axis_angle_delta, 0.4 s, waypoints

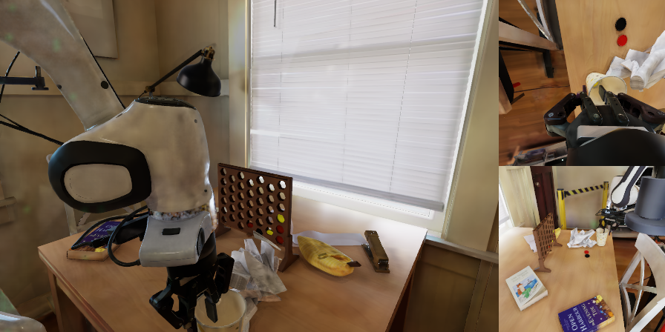R 394 -187 99, 11 0 -99, 99 -2 11, 35. Camera 181 -494 446, 70 67 -24, 70 -72 1

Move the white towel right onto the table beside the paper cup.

position: -0.8 0.1 6.2; rotation: 0.15 -0.53 0.83 0.5; gripper: 7.5
